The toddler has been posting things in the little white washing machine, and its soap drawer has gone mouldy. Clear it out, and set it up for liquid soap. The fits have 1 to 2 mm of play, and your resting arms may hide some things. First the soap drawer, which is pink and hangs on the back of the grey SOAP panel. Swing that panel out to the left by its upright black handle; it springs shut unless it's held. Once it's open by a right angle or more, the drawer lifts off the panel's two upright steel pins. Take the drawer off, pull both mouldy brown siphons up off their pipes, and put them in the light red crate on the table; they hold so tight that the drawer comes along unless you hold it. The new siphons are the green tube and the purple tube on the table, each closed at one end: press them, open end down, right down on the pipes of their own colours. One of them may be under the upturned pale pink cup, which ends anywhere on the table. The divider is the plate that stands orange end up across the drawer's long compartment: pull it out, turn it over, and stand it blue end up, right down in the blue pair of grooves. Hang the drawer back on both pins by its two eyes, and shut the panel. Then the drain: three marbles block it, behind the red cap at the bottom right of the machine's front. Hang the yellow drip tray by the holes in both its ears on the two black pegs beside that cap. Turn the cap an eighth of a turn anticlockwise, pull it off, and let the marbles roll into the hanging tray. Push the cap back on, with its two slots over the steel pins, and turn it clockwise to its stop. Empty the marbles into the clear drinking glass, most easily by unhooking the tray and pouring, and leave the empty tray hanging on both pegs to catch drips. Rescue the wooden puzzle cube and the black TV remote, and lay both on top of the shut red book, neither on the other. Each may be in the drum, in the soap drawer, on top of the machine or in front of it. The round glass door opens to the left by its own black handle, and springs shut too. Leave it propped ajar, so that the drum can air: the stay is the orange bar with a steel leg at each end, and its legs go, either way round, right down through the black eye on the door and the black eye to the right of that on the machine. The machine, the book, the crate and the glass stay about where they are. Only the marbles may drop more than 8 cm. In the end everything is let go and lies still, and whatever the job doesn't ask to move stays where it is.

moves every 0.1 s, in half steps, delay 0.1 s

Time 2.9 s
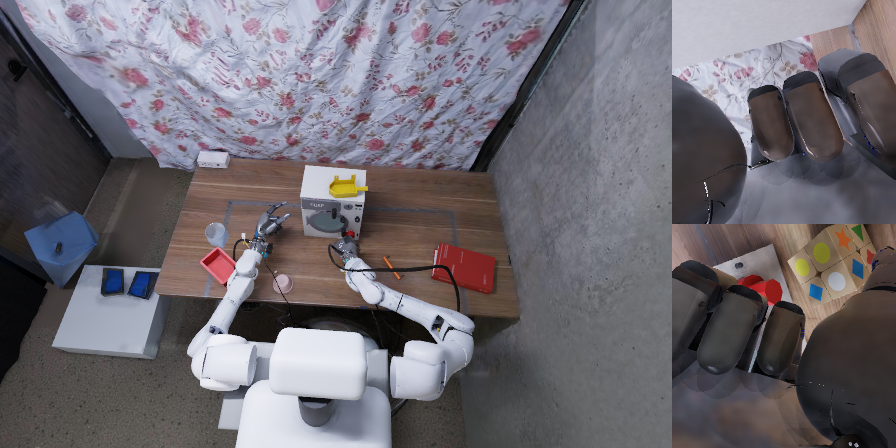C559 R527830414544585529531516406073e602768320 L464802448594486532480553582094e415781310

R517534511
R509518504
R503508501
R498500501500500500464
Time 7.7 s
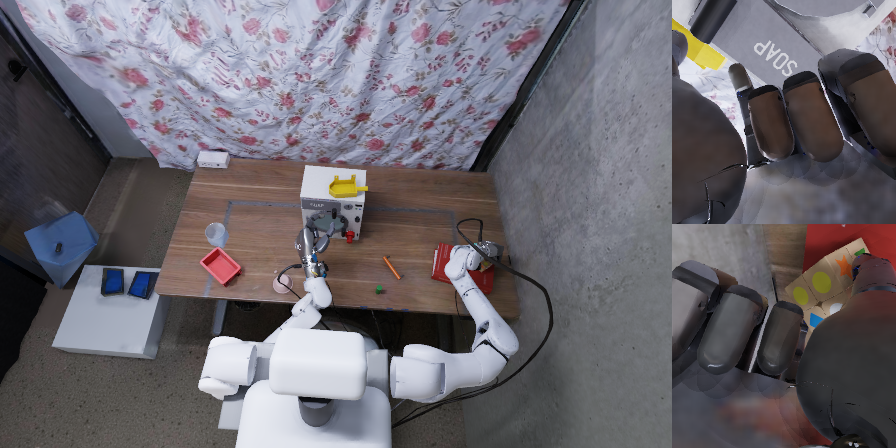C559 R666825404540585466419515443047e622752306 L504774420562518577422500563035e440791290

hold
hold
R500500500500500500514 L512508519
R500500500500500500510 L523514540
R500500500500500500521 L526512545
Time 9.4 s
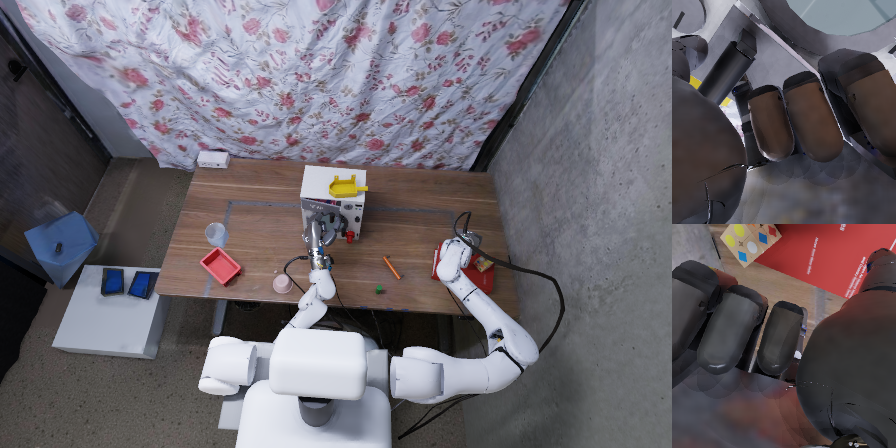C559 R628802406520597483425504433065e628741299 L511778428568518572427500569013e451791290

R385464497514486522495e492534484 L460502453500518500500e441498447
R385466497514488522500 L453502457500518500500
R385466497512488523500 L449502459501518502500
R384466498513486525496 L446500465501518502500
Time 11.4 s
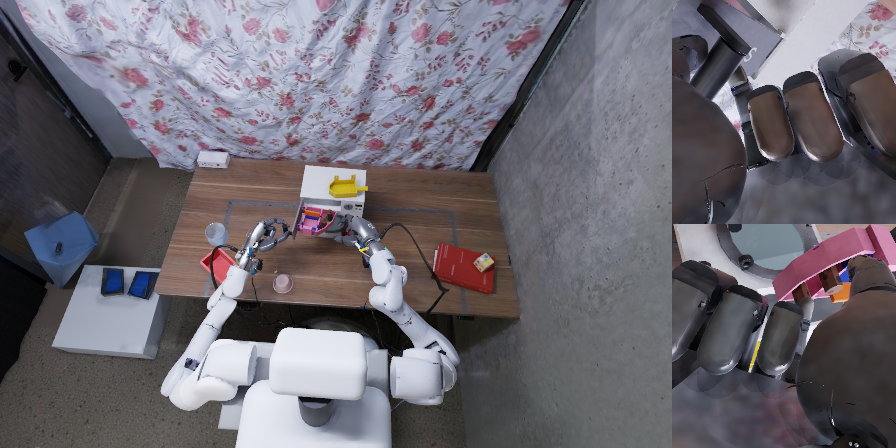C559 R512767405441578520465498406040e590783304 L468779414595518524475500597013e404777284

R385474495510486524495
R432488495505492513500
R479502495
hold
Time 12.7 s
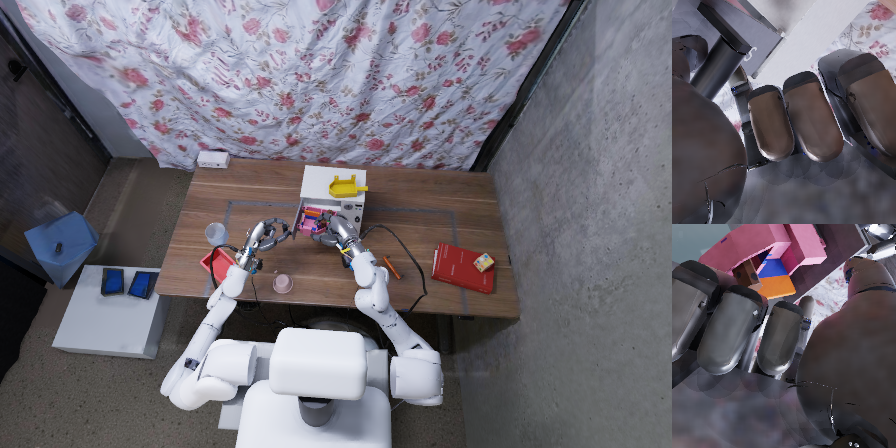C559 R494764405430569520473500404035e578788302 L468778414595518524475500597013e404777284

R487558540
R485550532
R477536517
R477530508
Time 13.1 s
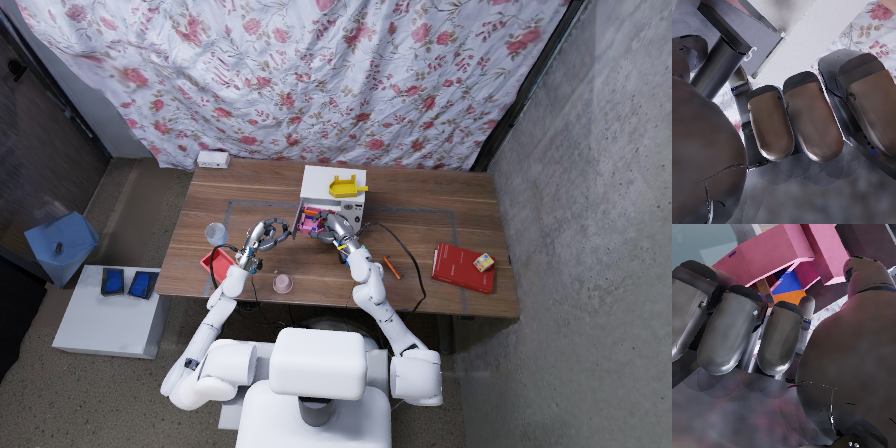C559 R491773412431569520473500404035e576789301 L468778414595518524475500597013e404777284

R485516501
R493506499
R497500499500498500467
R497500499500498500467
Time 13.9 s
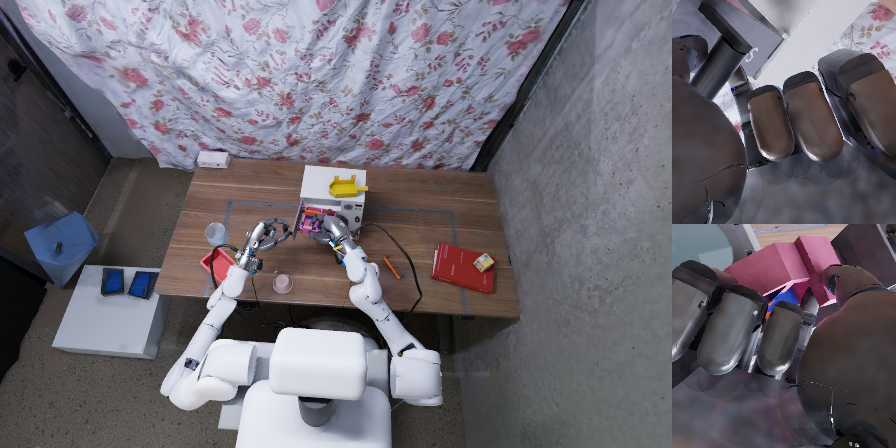C559 R488775412431569519474500404008e574789301 L468778414595518524476500597013e404777284

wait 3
R500488500
R500478500
R501468502
R499460503
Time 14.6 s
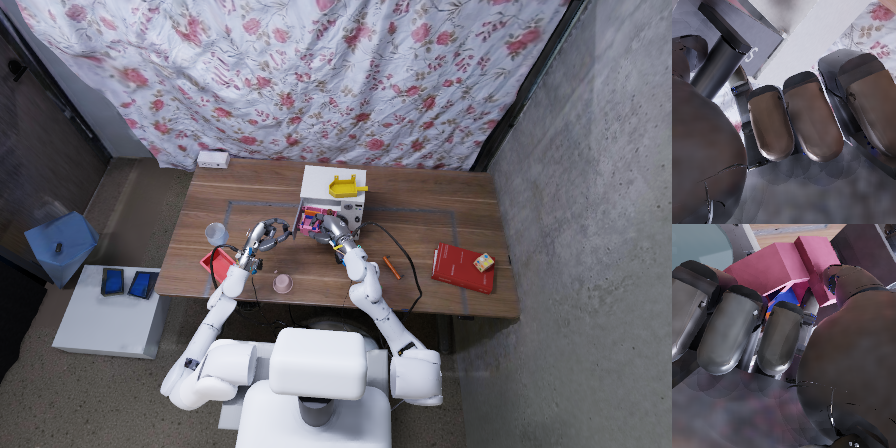C559 R489775412431570517474498403008e574789303 L468778414595518524476500597013e404777284

R501448502
R502446499
R527474470503494501495
R551504442503488501495
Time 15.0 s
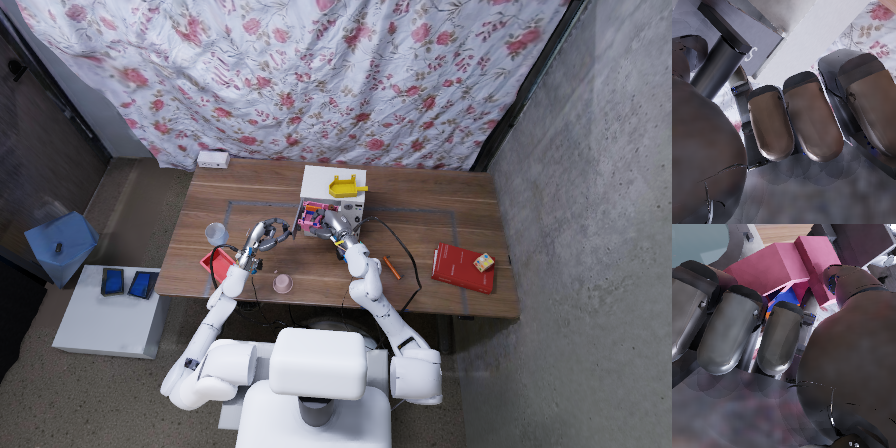C559 R490768413431570518473499404008e574787307 L468778414595518524476500597013e404777284

R573538433500486500495
R574550430499484498495
R565566439501478497495 L514500493500496500500
R552580448501474497495 L528500488500490500500
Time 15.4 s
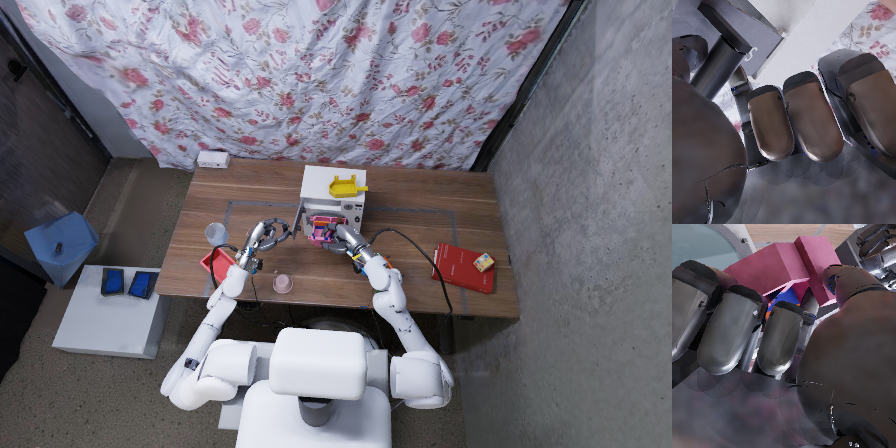C559 R500773400429569510485499401008e587788291 L468778414595518524476500597013e404777284

R539602462499470498495 L549500481499486498500
R525614466499464498495 L557500479499484498500
R518618470498462496495 L565500482499484498500
R515618472498462496495 L566498488499482498500
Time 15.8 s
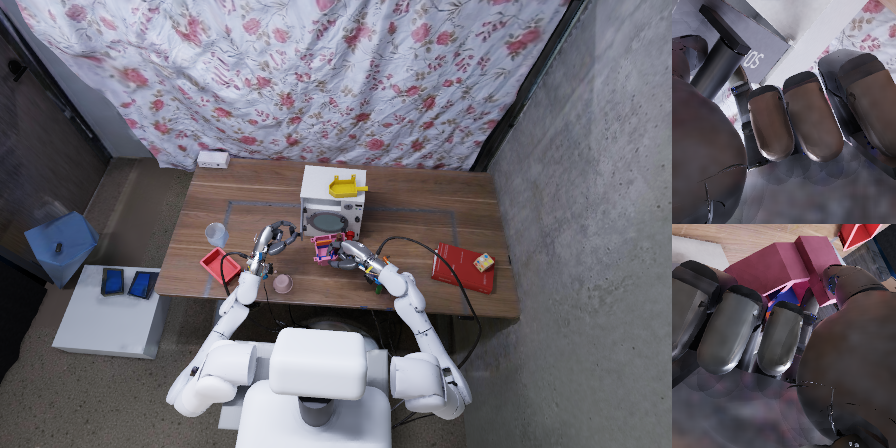C559 R506794389429570491513500401008e597783282 L476779413591518536463500593013e409780278

R510614472499460498495e517484563 L569496493499482498500
R508614471499460498495e505488579 L567496499501484497500
R507606478500466496495 L566496506501484497500
R502596483499474498495 L566496513501482497500
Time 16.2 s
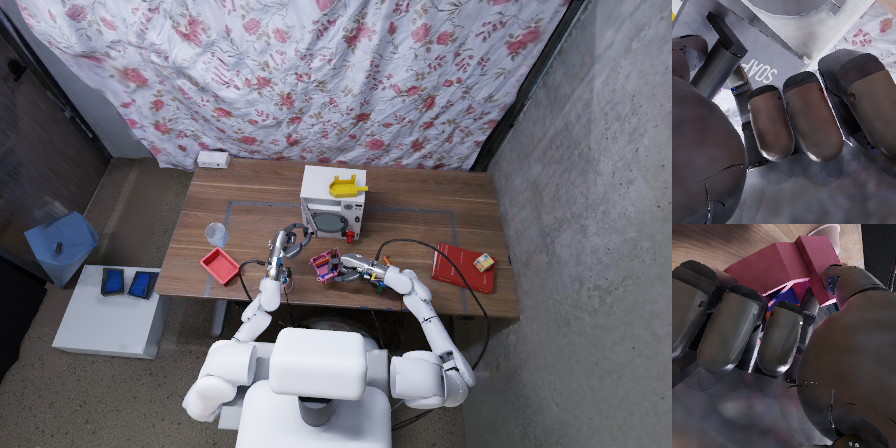C559 R508817383435571472540500408008e599781292 L488779412586519548451500587013e420785275

R497574495500486500495 L564494519501482497500
R496562500 L564494523499482498500
R495538503 L559494530499482498500
R496528500 L556494534501482497500
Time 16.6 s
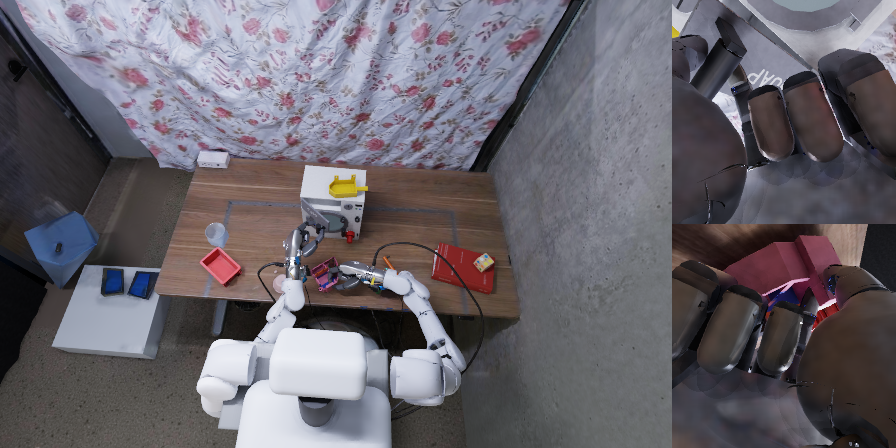C559 R509831381438571466547499412008e595781301 L498779416579519559440500580013e432789278

R496510502 L550496539502482499500
R496502500 L547496543500484500500
R496502497500498500527 L541496544500484500500
R496502497500498500527 L535494545502484499500
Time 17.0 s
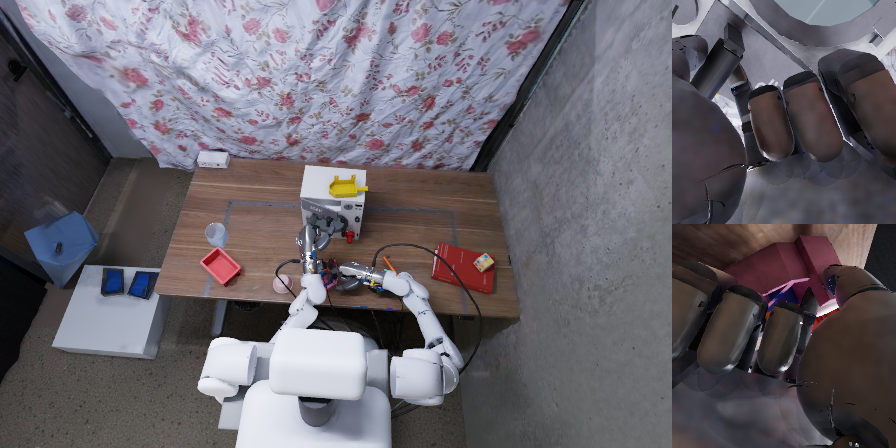C559 R509834381438571466547500412010e594782303 L508779425569518570428500570013e448791286

R496502497500498500517 L524494537501486497500
R496498497 L516494530499488498500
L507494514500494500511
L504494503500500500511e521496493
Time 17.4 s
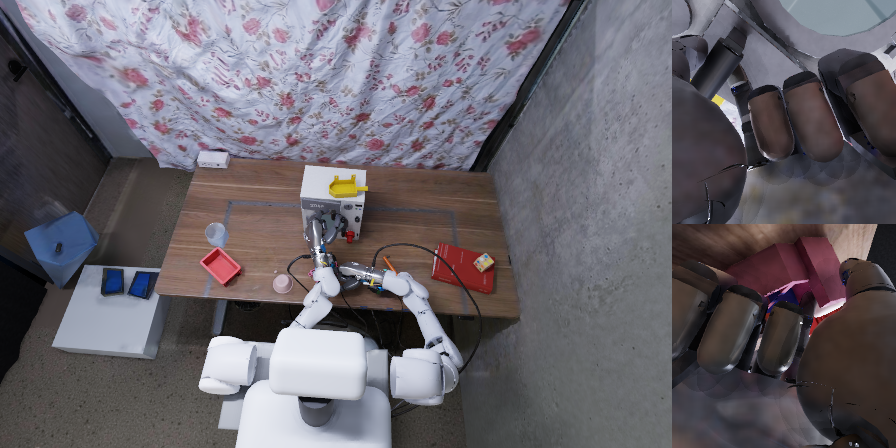C559 R509835381438571466548500412029e593782304 L511779432562518577422500563015e458790293

L501496497500500500515e519498485
L498500496500500500512
L487496480500500500506
L474490464
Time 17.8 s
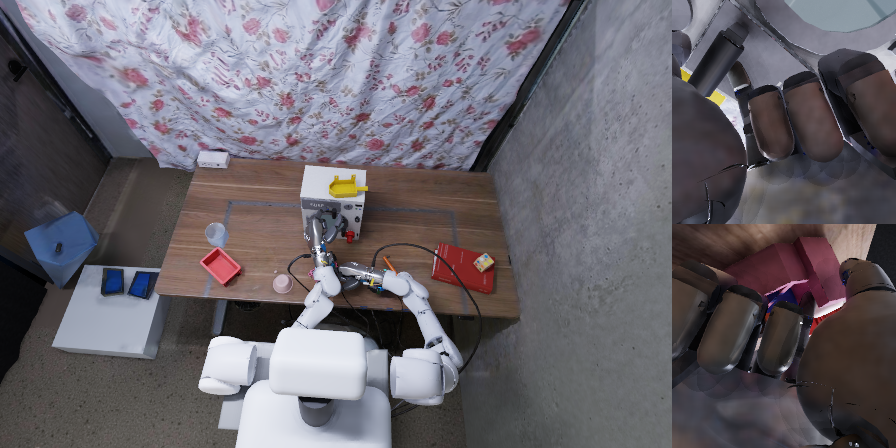C559 R509835381438571466548500412029e593782304 L511778432561518577422500562031e459790290

L463490442
L459488426
L477494451e490496442
L493500483e505496475
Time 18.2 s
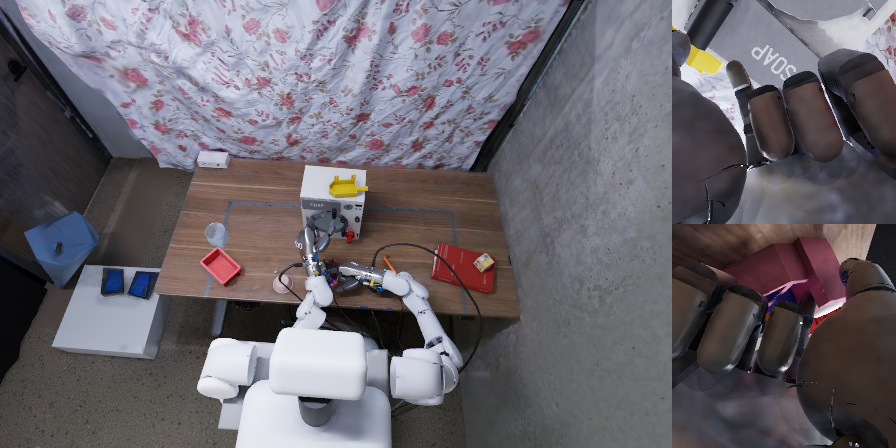C559 R509834381438571466548500412029e593782304 L504775421561518577422500562031e455790280

hold
hold
hold
hold
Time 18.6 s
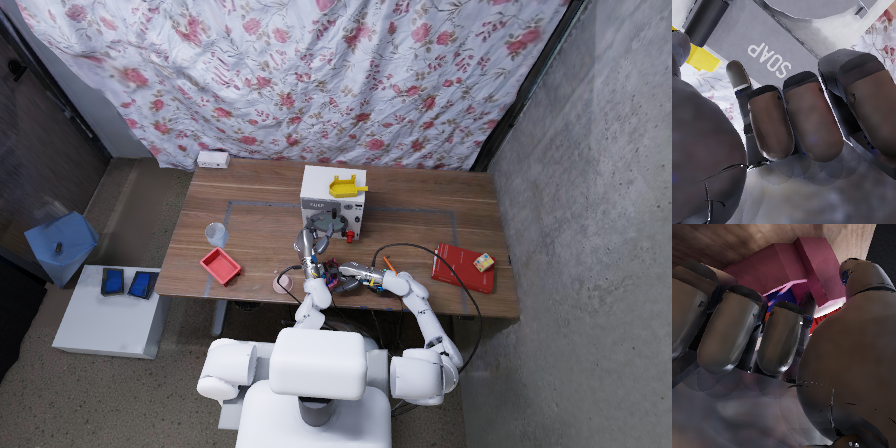C559 R509834381438571466548500412029e594781303 L503776420561518577422500562031e453790278

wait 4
R516476510 L503520489502522517500
R535450520 L506540481502542535500
R526436493501512493509 L494554480502546542500
R507434458501522488509 L497550481503548541500
R483452423497530486514 L497548481504548543500
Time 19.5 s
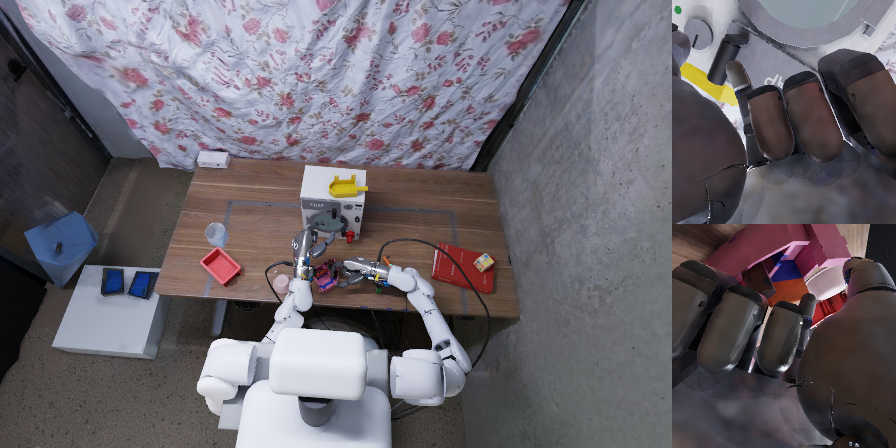C559 R513826384438572468545499411033e598780300 L506782416574530560441487579031e438790278

R475474425494538480511 L496546484504548543500
R467490450493546479512 L497546486504548543500
R464502474495552478508 L496546488504548543500
R460506485493554479511 L497546490504548543500
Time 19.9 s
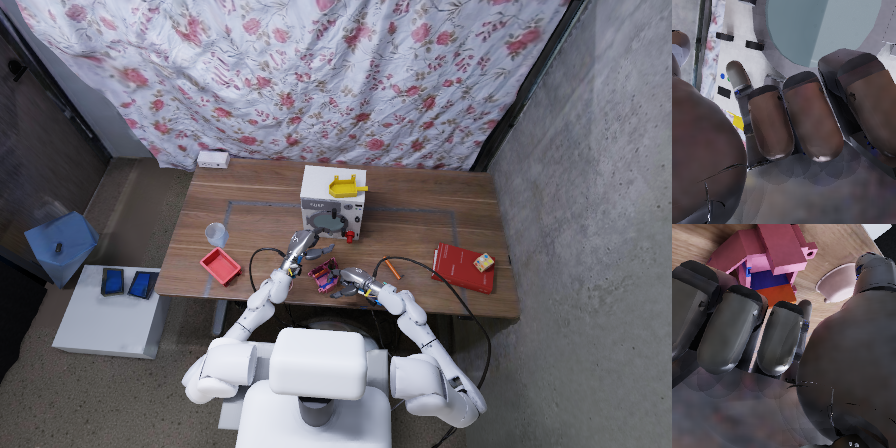C559 R509822374444582486512491401051e601780272 L508794410578555529485472595031e414783290

R453506484493552481508 L497544490504548543500
R447504485494552480511 L501544488503548541500
R442506483493552481509 L502544490503548541500
R436506486493550481511 L503544492503548541500
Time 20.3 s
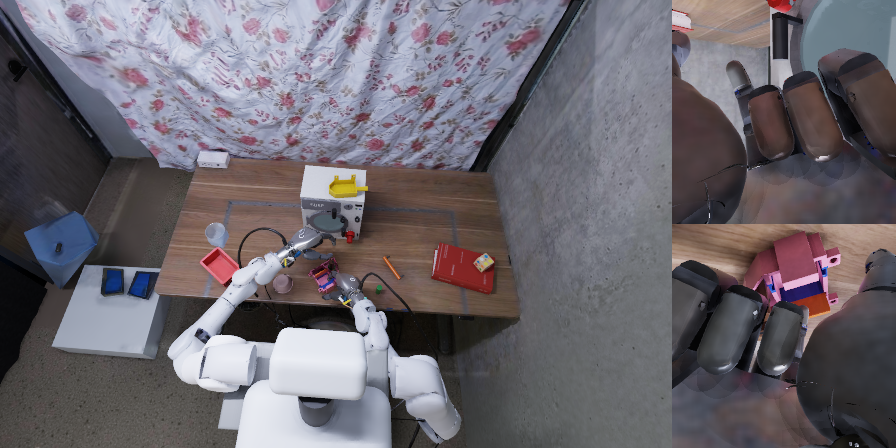C559 R505825374460592504469490405065e583787263 L509804406564577504528472592031e404774308

R435514489493550481508e328522524 L503542492504548543500
R449510488495526491500 L503542492504550543500
R468506487 L505540493505550540500
R502502499e477494474 L508540494505548540500
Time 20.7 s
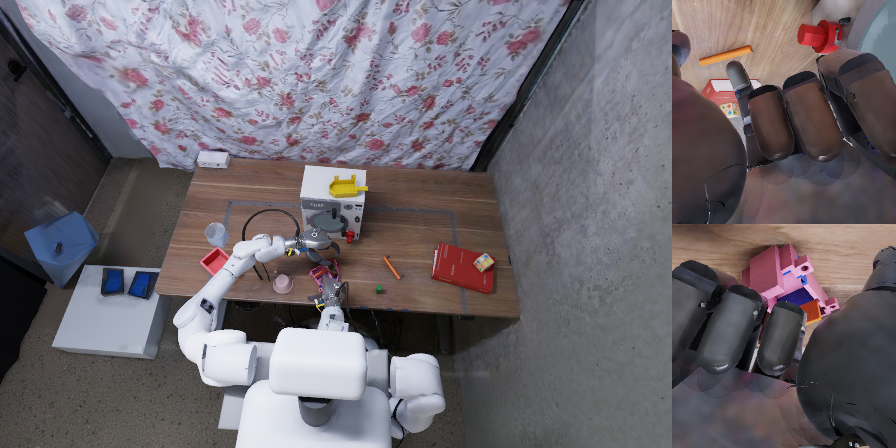C559 R496826372471595510445492417073e558792266 L509813402539591488562483577031e406767326

R504500503e472492467 L510542493503548541500
R505506497 L506520499501528524500
R508506498 L504500507501508506500
L497500506
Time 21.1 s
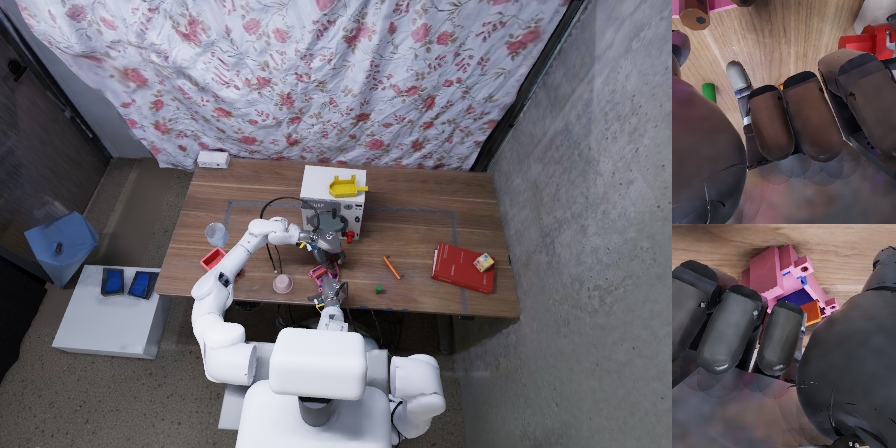C559 R496827372471595510444492417073e555791263 L511821399511598482584500554031e418760345

hold
hold
hold
hold
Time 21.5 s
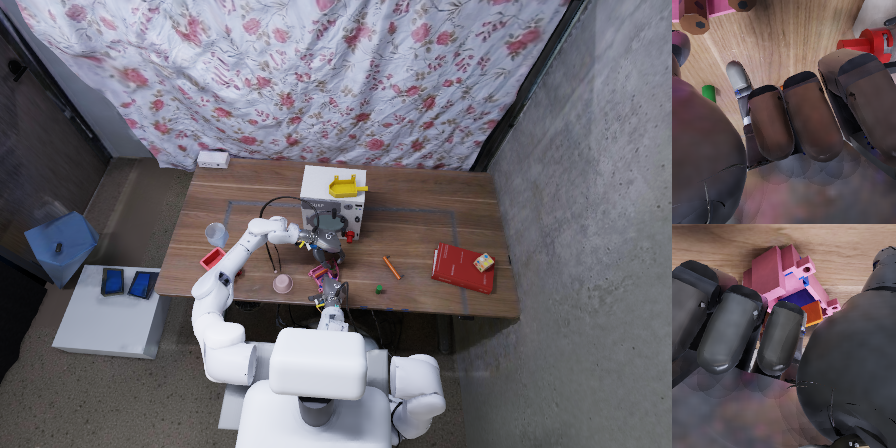C559 R496827372471595510444492417073e555791262 L510821400511598482584500554031e418759345

hold
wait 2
R509520509
R518542518
R520554512
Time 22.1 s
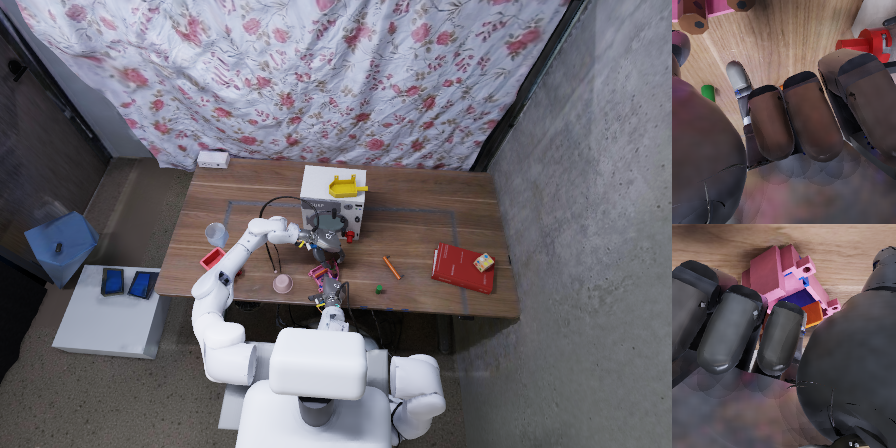C559 R496828373471595510444492417073e555791262 L510821400511598482584500554031e418759345

R514554506e501498488
R504548500e495496487
R503544494
R503532496 L501524488
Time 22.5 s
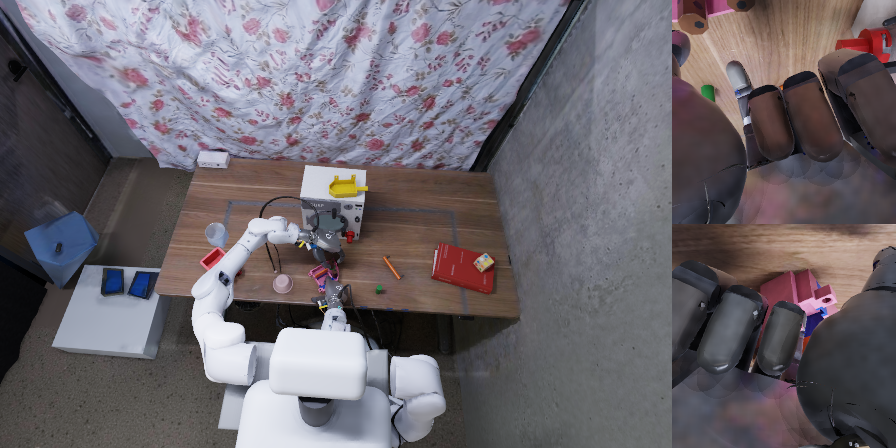C559 R499839375471595510444492417073e556790261 L510821400511598482584500554031e418759345

R502526499 L501548479502498499500
R500514500 L501558479
R502512495 L502550483
R501512493 L503536492
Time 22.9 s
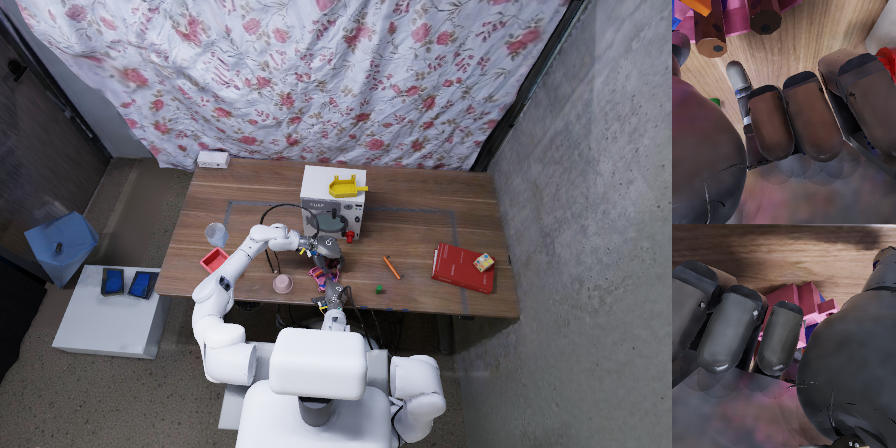C559 R499841376471595512444493417073e556790260 L511828397512598483584499554031e418762343

R501512493 L503528492
R501512493 L500516496
R501512493 L500506496
R501510493 L500504496498500501476
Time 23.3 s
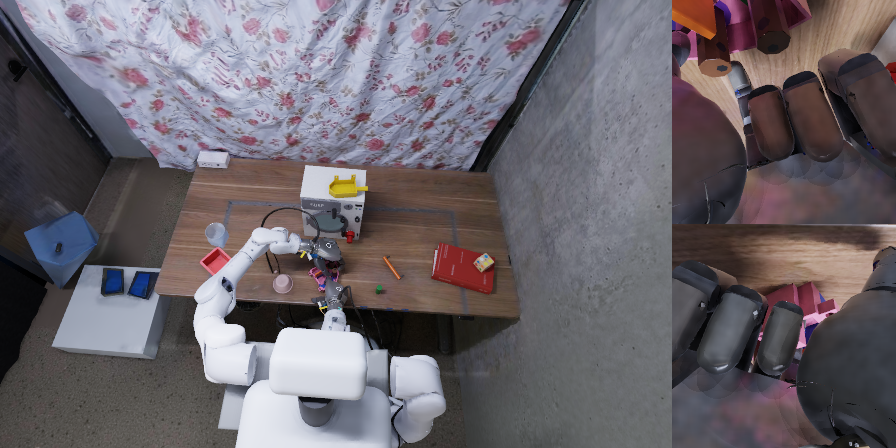C559 R499841376471595512444493417073e556790260 L511833397512598483584499555031e420763343

R501510493 L500504496498500501476
R501510493 L500504496500500500494
R501510493 L499504498500500500494
R501510493 L499504498500500500494
R501510493
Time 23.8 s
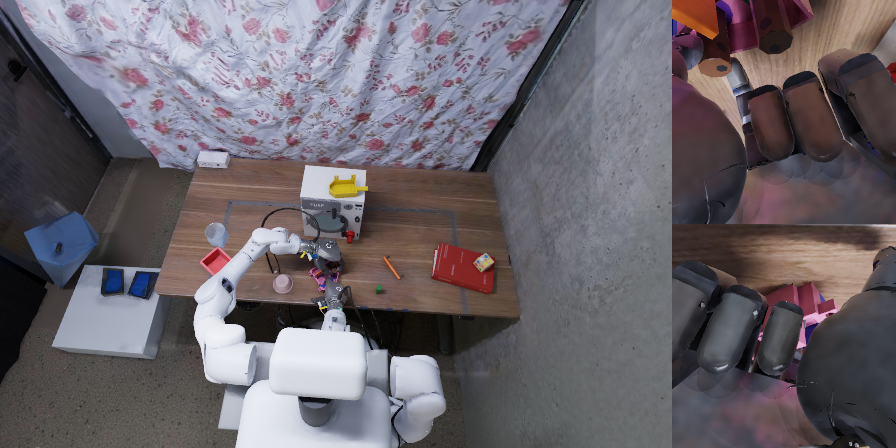C559 R499841376471595512444493417073e556790260 L511833396512598483584499554018e420763342

R501510493
R501510493
R501512493
R501510493
R501510493
R501510493
R501510493
R501510493
R501510493
R501510493
R501510493
R501510493
R501510493 L499490498
R501510493 L499478498
R501510493 L500468500
R501510493 L500464500
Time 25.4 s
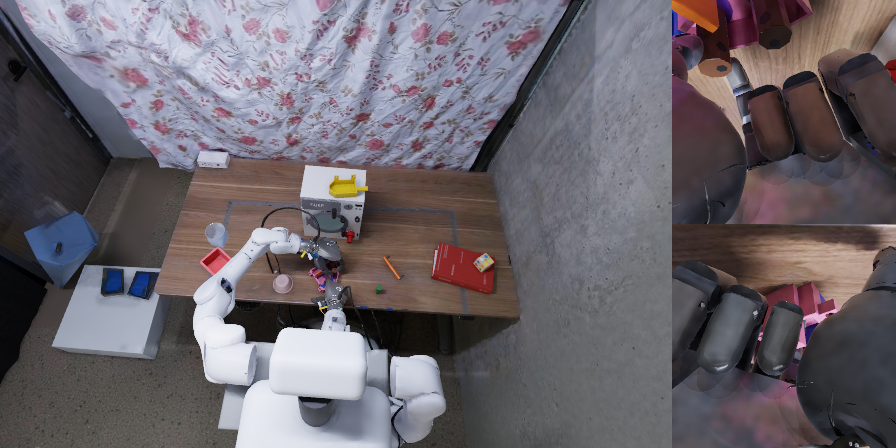C559 R499841376471595512444493417073e556790260 L511831396511598483584500555018e419763342

R502510495 L500454500
R501510493 L500444500
R501510493 L501462502
R502510495 L499484507
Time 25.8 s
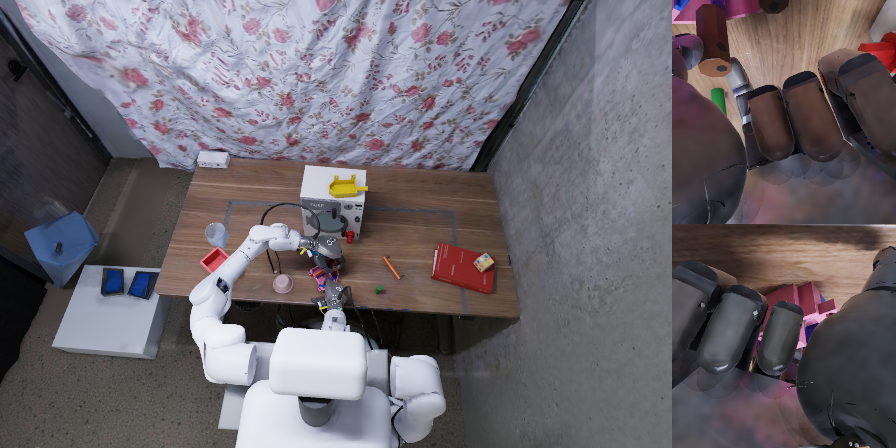C559 R499841376471595512444493417073e556790260 L512824395511598482584500554018e416762342

R501510493 L497494506
R501510493 L498494505
R502510495 L499494507
R502510495 L499494507
R501510493 L498494505
R501510493 L499496503
R502510495
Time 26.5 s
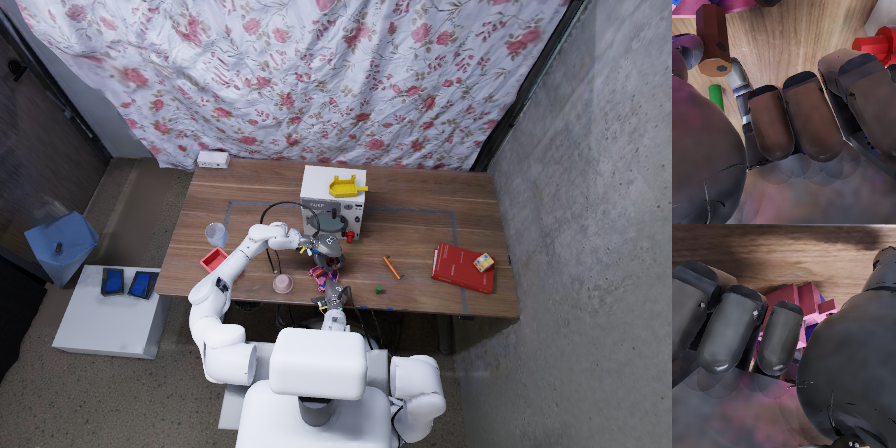C559 R499841376471595512444493417073e556790260 L511823396512598483584499554018e415761342

R502510495
R501510493
R501510493
R501510493
R502510495 L485470510500498500490
R502510495 L473442521500496500490
R501510493 L436452524502480499490
R501510493 L407478512500464500490
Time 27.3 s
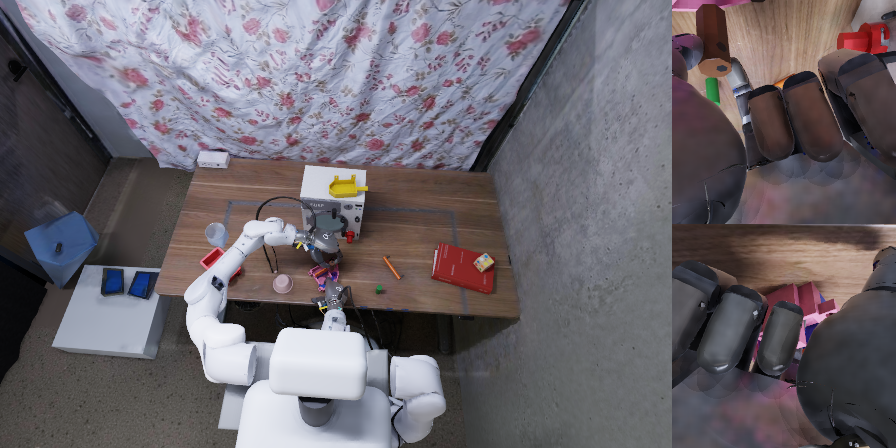C559 R499841376471595512444493417073e556790260 L507815399513598483582499558018e411759340

R502510495 L384506498498458501490
R502510495 L385508492498458501490
R501510493 L385506495498458501490
R501510493 L386504494500458500490
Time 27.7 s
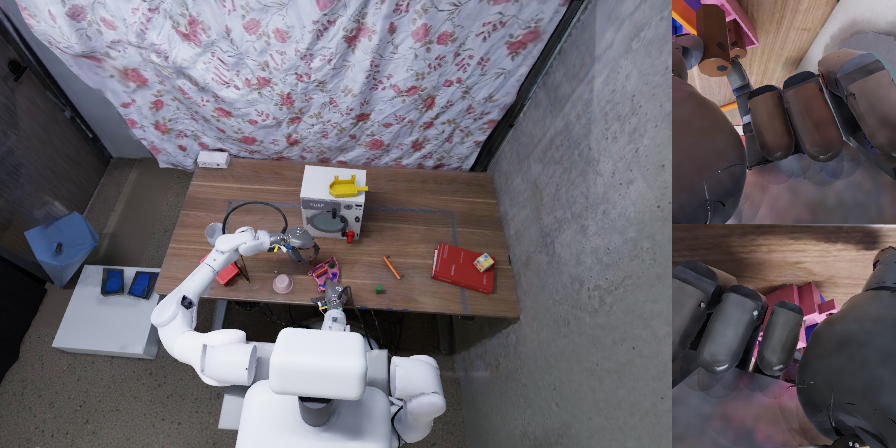C559 R499841376471595512444493417073e556790260 L485814401517598488561499579018e393755323

R501510493 L384506493498458501490
R502510495 L384510490498458501490
R502510495 L385510492499458503490
R501510493 L384512490497458504490e471440427
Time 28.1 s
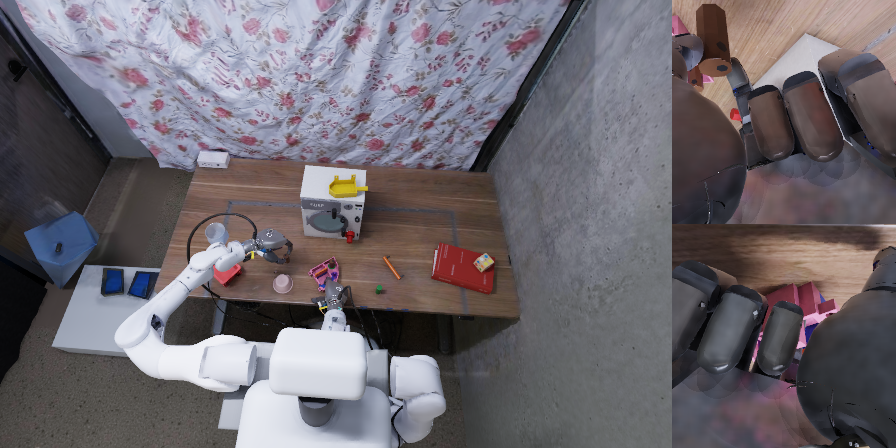C559 R499841376471595512444493417073e556790260 L464813402521598494536498593018e381744307

R501510493 L386512489496458502490e485466424
R501510493 L385508492497456499490
R502510495 L383506496498456501490
R502510495 L383504496500456500490e510550407
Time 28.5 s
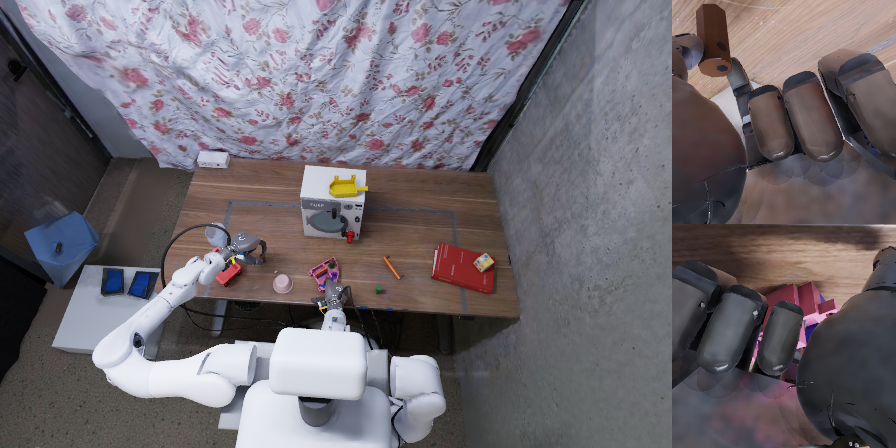C559 R499841376471595512444493417073e556790260 L441814403521598499506499600018e377734293

R501510493 L383504496500456500490e516552415
R501510493 L386500501501454497490
R502510495 L387498505502456499490
R502510495 L387502500500458500490
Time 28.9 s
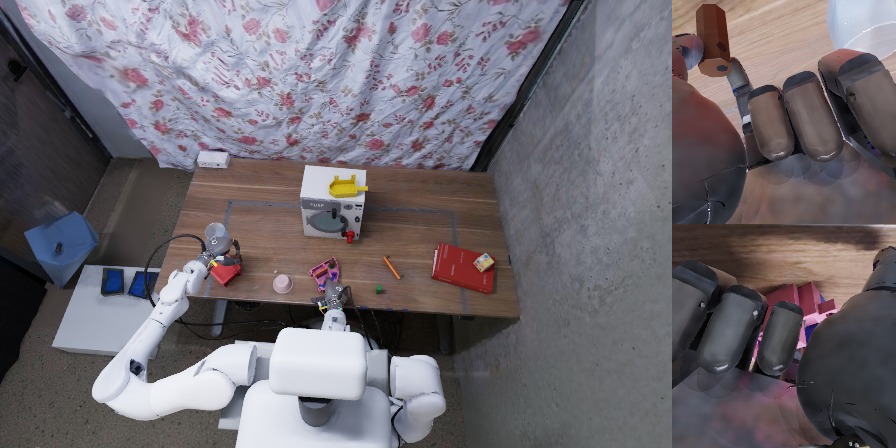C559 R499841376471595512444493417073e556790260 L414814403520598507471499596018e379743276

R501510493 L405514500500464500490
R501510493 L423526500500470500490
R502510495 L450546499500482500490
R502510495 L468560499500488500490
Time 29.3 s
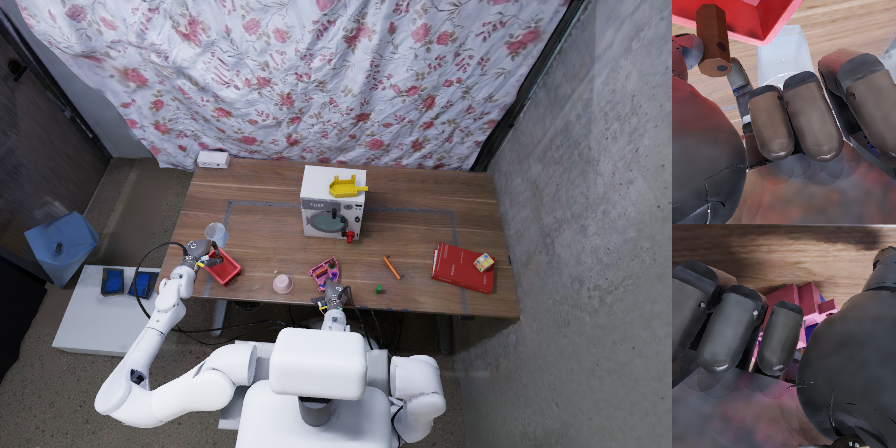C559 R499841376471595512444493417073e556790260 L396817404518598511449499586018e381746271

R501510493 L487574498
R501510493 L498582496
R502510495 L501552497
R502510495 L501520497
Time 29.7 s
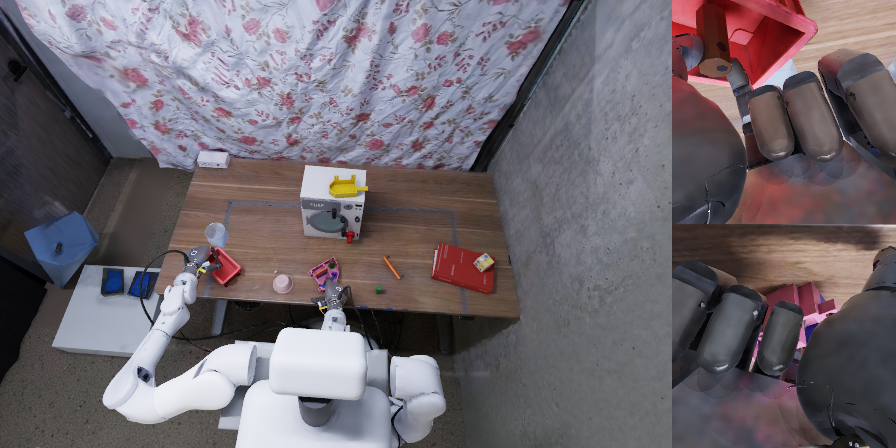C559 R499841376471595512444493417073e556790260 L393830403517598512446499584018e382750274

R501510493 L500500500500500500517
R501510493 L500500500500500500517
R502510495 L499502498500500500511
R502510495
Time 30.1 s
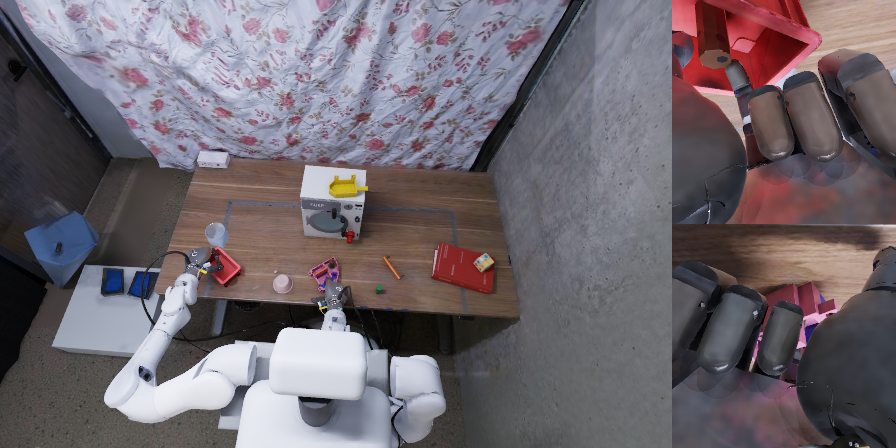C559 R499841376471595512444493417073e556790260 L393831404517598512446500584028e383751274

R501510493
R501510493
R502510495
R502510495
R501510493
R501510493
R502510495
R502510495
R501510493
R501510493
R502510495
R502510495
R501510493
R501510493
R502510495
R502510495
R501510493 L501458502
R501510493 L501416502
R502510495 L542426507503520501500
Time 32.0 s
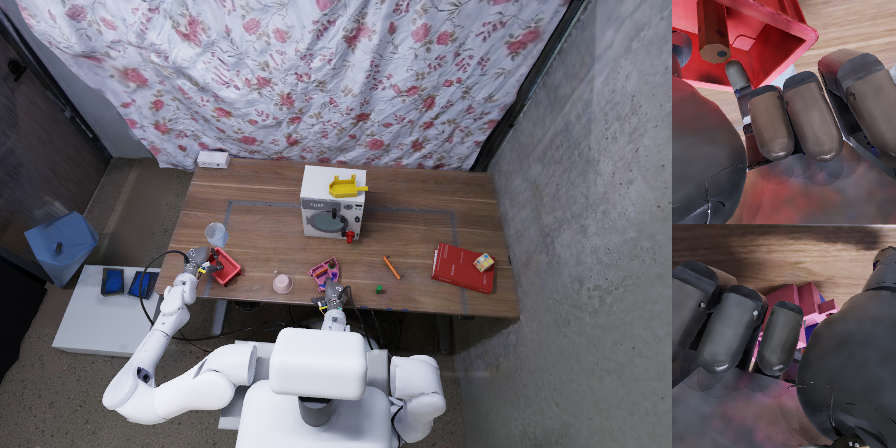C559 R499841376471595512444493417073e556790260 L393827403518598511445500584029e382749273

R502510495 L582460507503536501500
R501510493 L609490502498544501500
R501510493 L615500505498548501500
R502510495 L619502508498550501500
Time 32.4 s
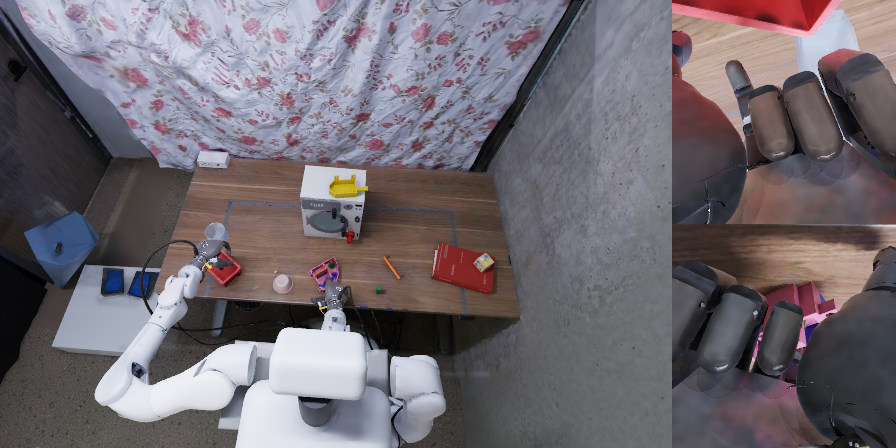C559 R499841376471595512444493417073e556790260 L411820404520598507468499595029e380744277

R502510495 L616502510500548500500
R501510493 L617500509500548500500e506516571
R501510493 L617500509500548500500e515536571
R502510495 L620496514502548499500
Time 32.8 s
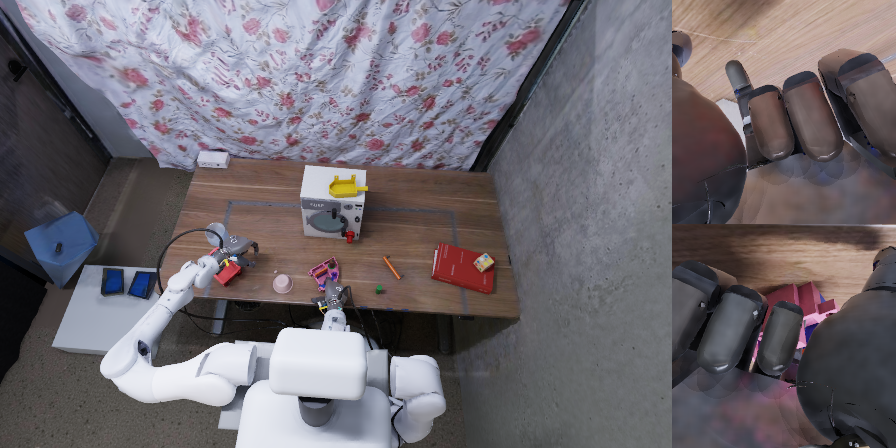C559 R499841376471595512444493417073e556790260 L435821404521598499504500600029e379744291

R502510495 L619496517502548499500
R501510493 L619496517502548499500
R501510493 L622494518502548499500
R502510495 L622492518502548499500
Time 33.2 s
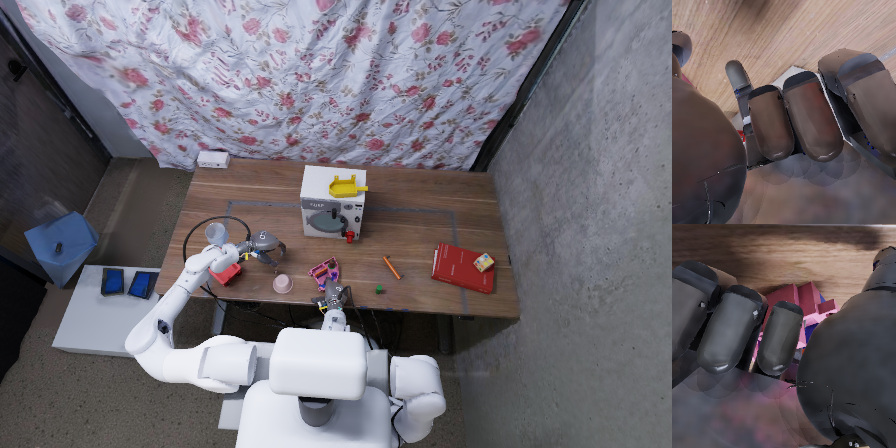C559 R499841376471595512444493417073e556790260 L459822405520598492538500593029e386753308

R502510495 L622492518502548499500
R501510493 L622492518503548501500
R501510493 L622494518503548501500
R502510495 L622494518500548500500
